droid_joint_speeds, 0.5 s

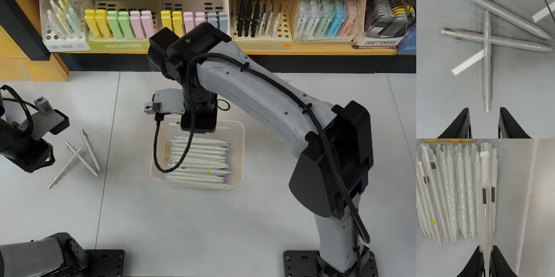R joints 45 121 113 -83 0 -41, 287 9 138, -1 -1 -100, 100 -7 0, 7. L joints 24 82 55 -61 5 57, 225 360 92, 8 -6 -100, -54 -84 0, 24. Camera -1 -3 727, 40 0 -92, 0 -100 1

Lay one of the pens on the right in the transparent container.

[0.01, 0.00, -0.41, 0.46, 0.00, 0.00, 1.00, -0.08, 0.15, -0.27, 0.50, 0.00, -0.08, 0.76]
